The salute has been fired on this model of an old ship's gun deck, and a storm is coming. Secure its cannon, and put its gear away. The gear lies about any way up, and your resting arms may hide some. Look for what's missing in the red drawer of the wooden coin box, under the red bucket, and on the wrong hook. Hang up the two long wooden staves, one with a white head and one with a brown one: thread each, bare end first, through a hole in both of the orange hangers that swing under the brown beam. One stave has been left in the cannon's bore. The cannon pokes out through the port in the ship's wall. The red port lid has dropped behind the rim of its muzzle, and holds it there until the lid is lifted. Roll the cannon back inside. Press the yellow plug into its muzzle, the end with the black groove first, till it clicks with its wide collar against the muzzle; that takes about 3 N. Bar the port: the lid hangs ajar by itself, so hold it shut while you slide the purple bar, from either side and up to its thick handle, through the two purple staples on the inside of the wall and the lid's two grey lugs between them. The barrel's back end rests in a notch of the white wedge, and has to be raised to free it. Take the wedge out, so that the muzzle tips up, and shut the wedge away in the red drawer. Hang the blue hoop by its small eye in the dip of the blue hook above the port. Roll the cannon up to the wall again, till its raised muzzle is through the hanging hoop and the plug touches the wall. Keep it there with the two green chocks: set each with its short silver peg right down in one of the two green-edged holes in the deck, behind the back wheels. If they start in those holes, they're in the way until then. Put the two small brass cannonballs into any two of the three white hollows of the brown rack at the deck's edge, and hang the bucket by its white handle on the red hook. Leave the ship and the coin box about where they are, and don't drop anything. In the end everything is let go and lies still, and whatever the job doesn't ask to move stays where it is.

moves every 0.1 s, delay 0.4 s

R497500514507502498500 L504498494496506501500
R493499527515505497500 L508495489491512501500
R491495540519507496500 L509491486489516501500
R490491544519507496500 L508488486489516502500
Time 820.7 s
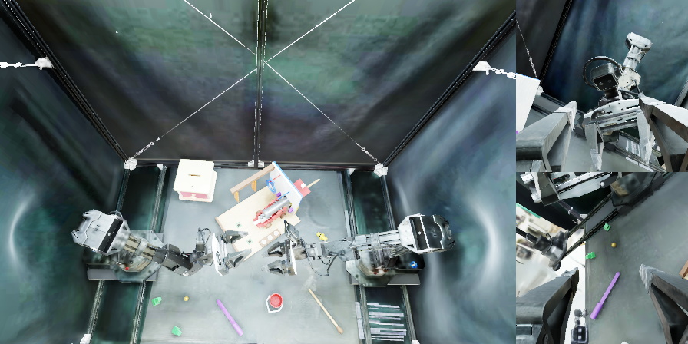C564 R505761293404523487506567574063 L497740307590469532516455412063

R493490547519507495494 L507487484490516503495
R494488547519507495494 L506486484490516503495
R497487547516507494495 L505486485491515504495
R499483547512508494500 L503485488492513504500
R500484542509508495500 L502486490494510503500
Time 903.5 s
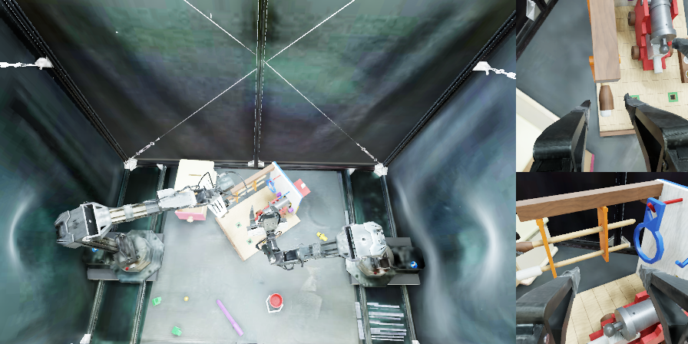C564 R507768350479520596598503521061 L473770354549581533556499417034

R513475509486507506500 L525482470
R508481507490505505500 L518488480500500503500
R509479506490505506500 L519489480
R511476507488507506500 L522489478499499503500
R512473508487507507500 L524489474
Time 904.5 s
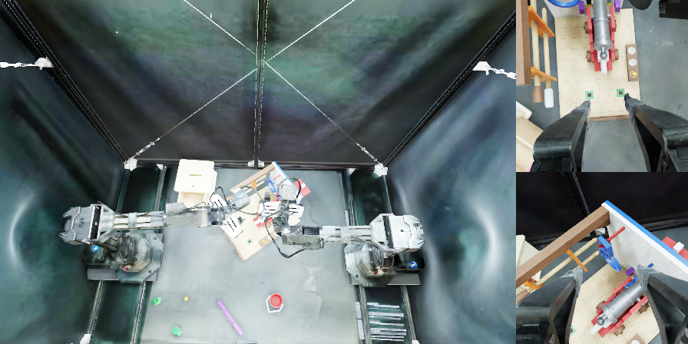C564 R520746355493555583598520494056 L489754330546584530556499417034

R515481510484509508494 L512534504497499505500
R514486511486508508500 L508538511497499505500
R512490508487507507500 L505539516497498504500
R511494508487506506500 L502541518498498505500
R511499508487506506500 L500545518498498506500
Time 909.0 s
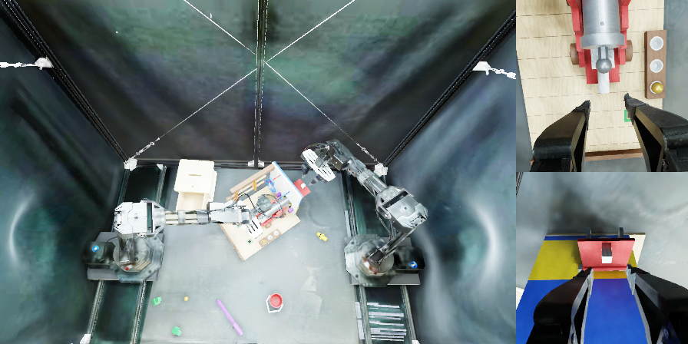C564 R553774376479597485558500419034 L499795338530593519557499418034

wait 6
R497513498 L504513503
R494522496499500500500 L508524505
R494522495 L507526505500499501500
R493520494 L507526506
R493519494 L507523507
R494514494 L506518506
R495507495 L505509506
R496503496 L504505505
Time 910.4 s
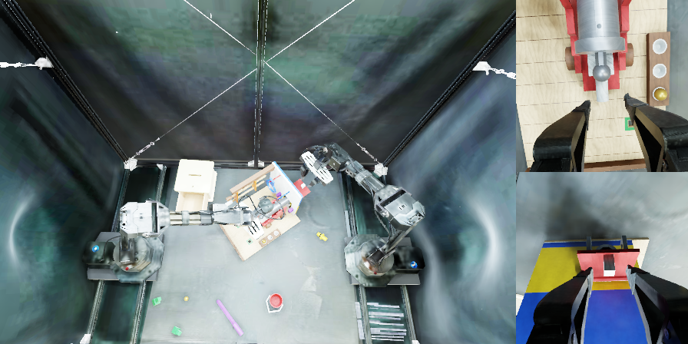C564 R552780376479597485557499418034 L501800338530593519557499418034

R497502496 L504503505
R497501496 L503503505
R497501496 L503503505
R497500497 L503503505
L502502504500499500495
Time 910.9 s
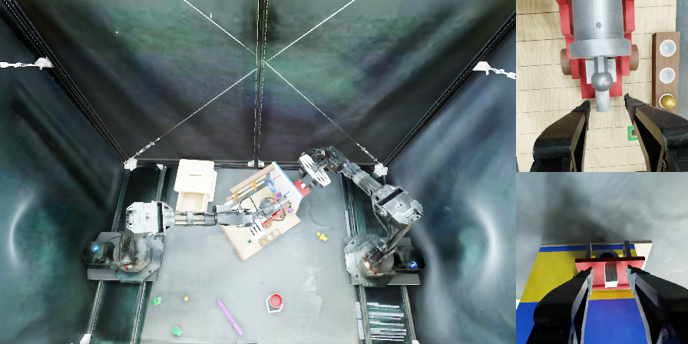C564 R551784375479597485557499418034 L502805339529594520557499418034

L502501502500499500495
L501501500500500500494
L500501500500500500494
L500500500500500500494
L499500500500500500494
L499500500500500500494
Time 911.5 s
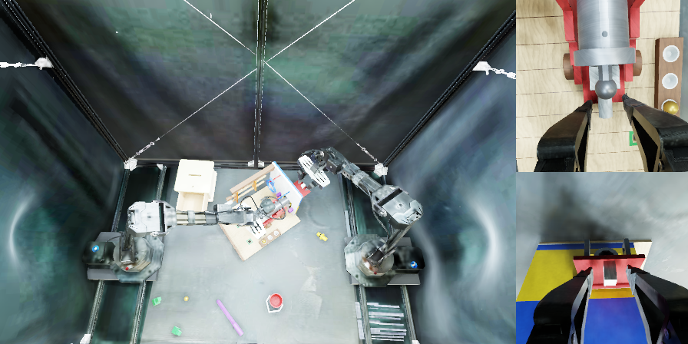C564 R550784375479597484558499418034 L503805340529594520558499418029

L500500500500500500494
L500500500500500500494
L500500499500500500494
L500500499500500500495
L500500499500500500495
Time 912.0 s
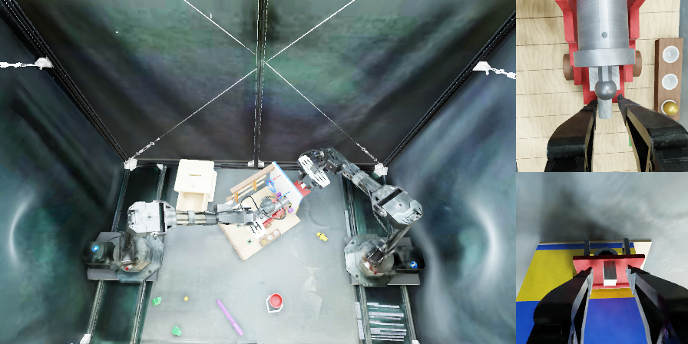C564 R550784375479597484558499418034 L503805340529593520558499419018

L500500500500500500495
L500501499500500500495
R501500500500500500495 L500500499500500500507
R500500500500500500495
R501500500500500500494
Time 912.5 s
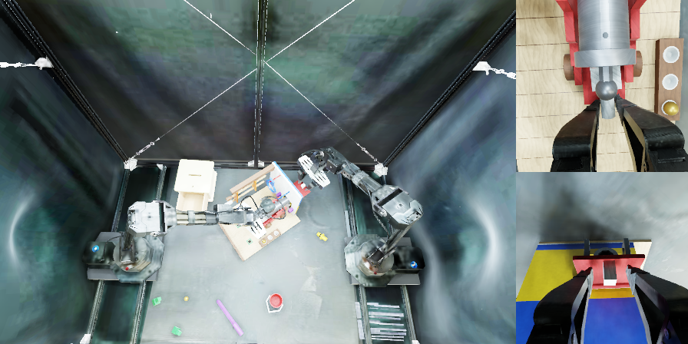C564 R550784375479597484558499418034 L503805340529593520558499419014

R501500500500500500494
R501500500500500500494
R500499501500500500494
R500500501500500500494
R500500500500500500494
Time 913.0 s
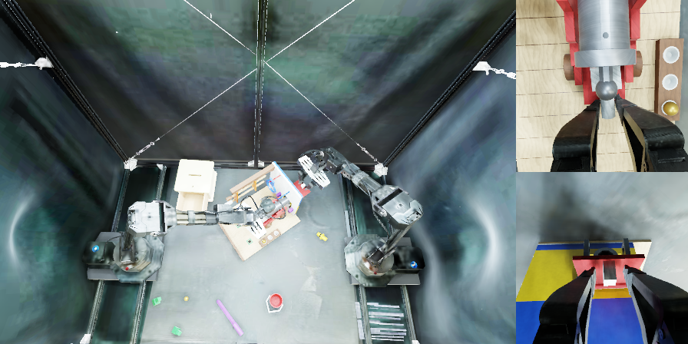C564 R550784374479597484558499418025 L503805340530593520558499419014

R500500501500500500494
R500500501500500500494
R500500500500500500494
R500500500500500500495
R500500500500500500495
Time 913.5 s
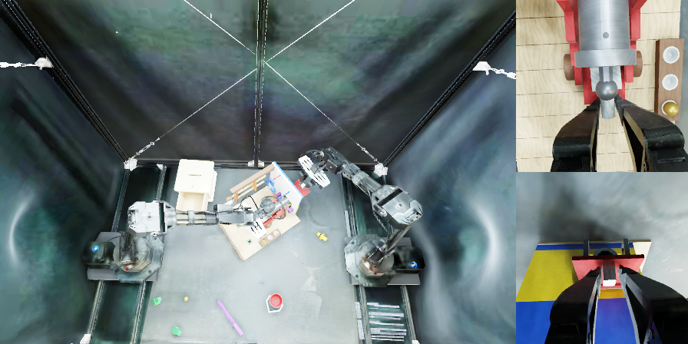C564 R550784374479597484558499418016 L503805340530593520558499419014

R499500500500500500495
R500500500500500500495
R498495499500500500507
R497491498
R496489498
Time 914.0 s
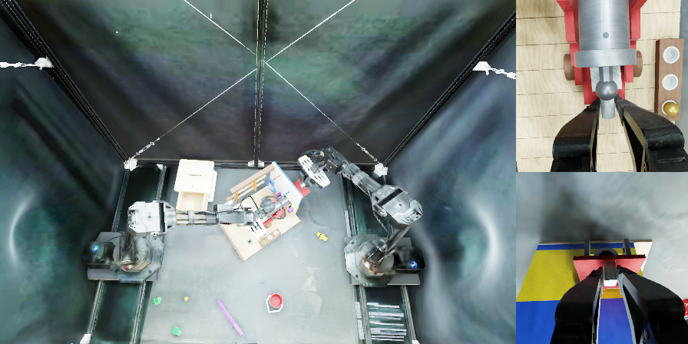C564 R550784375479597484558499418012 L503805340530593520558499419014

R497491498
R496490497
R494489496
R493487496
R492486495
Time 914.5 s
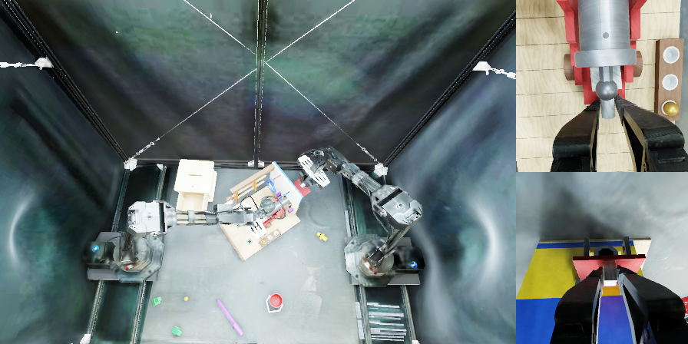C564 R550783374479596484558499418012 L503805340530593520558499419014

R493486495
R494488496
R494490496
R494491497
R495491497
